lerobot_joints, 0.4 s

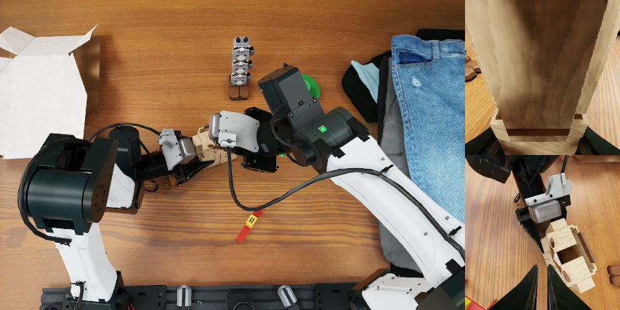R joints 33 88 70 -40 -28 -47, 275 20 190, 14 64 -76, 99 -8 12, 9. L joints -6 119 27 62 62 28, 314 70 41, 32 -92 -23, -95 -32 -2, 46. Camera 29 35 866, 32 -3 -95, -1 -100 2
{"right_j1.pos": 33.4, "right_j2.pos": 87.6, "right_j3.pos": 69.7, "right_j4.pos": -40.5, "right_j5.pos": -27.9, "right_j6.pos": -47.3, "right_grip.pos": 10, "left_j1.pos": -5.9, "left_j2.pos": 119.4, "left_j3.pos": 26.8, "left_j4.pos": 62.0, "left_j5.pos": 62.3, "left_j6.pos": 28.0, "left_grip.pos": 50}

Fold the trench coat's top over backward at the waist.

{"right_j1.pos": 32.4, "right_j2.pos": 88.7, "right_j3.pos": 53.7, "right_j4.pos": -22.3, "right_j5.pos": -32.4, "right_j6.pos": -39.6, "right_grip.pos": 0, "left_j1.pos": -7.0, "left_j2.pos": 119.6, "left_j3.pos": 26.1, "left_j4.pos": 61.1, "left_j5.pos": 65.2, "left_j6.pos": 30.1, "left_grip.pos": 45}
